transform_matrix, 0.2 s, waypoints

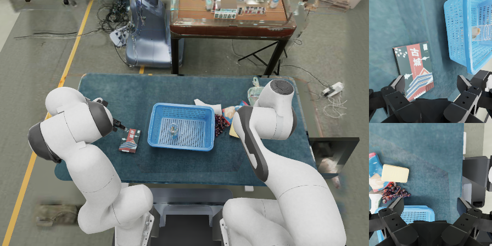R 334 -254 323, 3 1 -100, -100 3 -2, 85. L 424 377 106, -10 -67 -73, -21 -70 68, 85. Camera -99 13 1192, 47 2 -88, 5 -100 1
right matrix: -0.032 -0.999 0.025 0.334 -0.999 0.032 0.014 -0.254 -0.014 -0.025 -1.000 0.323; gripper: 0.085
left matrix: 0.973 -0.206 -0.105 0.424 -0.222 -0.704 -0.675 0.377 0.065 0.680 -0.731 0.106; gripper: 0.085

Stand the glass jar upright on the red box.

left matrix: 0.912 -0.392 -0.117 0.415 -0.403 -0.812 -0.422 0.326 0.070 0.432 -0.899 0.187; gripper: 0.080
